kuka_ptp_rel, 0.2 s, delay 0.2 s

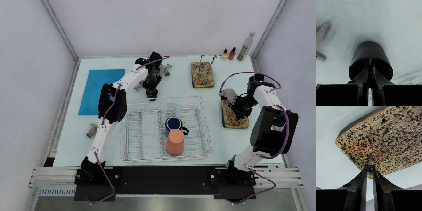R joints -16 95 65 -57 -15 -73, 280 -372 67, 13 24 -96, 85 -53 -1, 6. L joints -28 141 127 -60 0 0, 450 64 42, 24 -13 -96, -47 -88 0, 0. Camera -177 1 952, 51 3 -86, 1 -100 -3

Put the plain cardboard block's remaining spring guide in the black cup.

R: PTP_REL {A1 3.92, A2 -2.06, A3 6.19, A4 -4.36, A5 -4.04, A6 0.77}
R: GRIP(0.0)
L: PTP_REL {A1 1.03, A2 -4.19, A3 -1.88, A4 1.25, A5 -0.89, A6 -1.56}
L: GRIP(12.8)
